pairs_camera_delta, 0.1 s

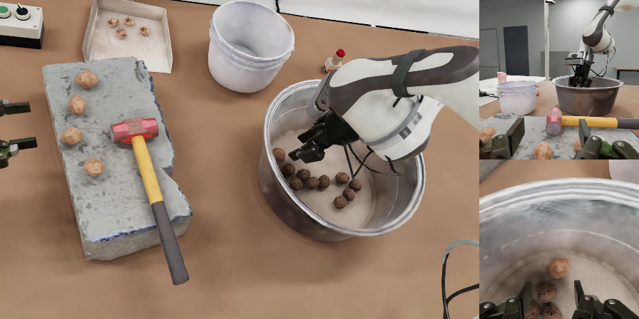R 131 -28 977, -57 29 77, 42 -70 58, 53. L -341 -56 717, 90 -18 39, 34 84 -41, 66. Camera 847, 25 -50 -83

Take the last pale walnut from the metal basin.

R: position x=+1 y=-1 z=+6 rotation rx=+0.2 ry=+0.5 rz=+0.1 grip=-1 | L: position x=+0 y=+0 z=+0 rotation rx=-0.1 ry=+0.0 rz=+0.1 grip=-1
